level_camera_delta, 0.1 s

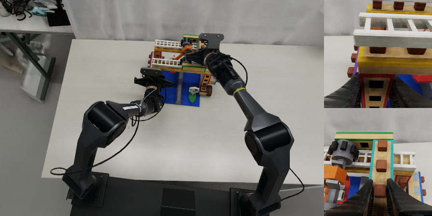R 178 728 552, -5 67 74, 100 6 1, 15. L -12 839 531, 8 40 91, 100 1 -9, 31. Camera 950, 2 92 39, 100 -2 0

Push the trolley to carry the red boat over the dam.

R511500500499502499499 L498501500500498500469
